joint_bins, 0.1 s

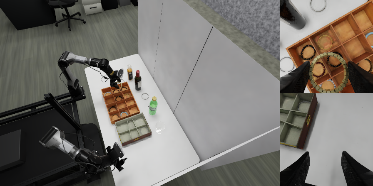R joints -51 57 -43 34 66 -76, 213 -376 206, 58 16 -79, 26 -97 -1, 50. L joints -29 91 -76 2 58 3, 340 141 201, 28 -15 -95, -49 -87 -1, 60. Camera 246 -579 1133, 20 52 -83, 93 -36 0

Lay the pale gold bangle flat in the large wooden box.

128 128 128 128 128 128 129 125 127 136 128 126 129 141
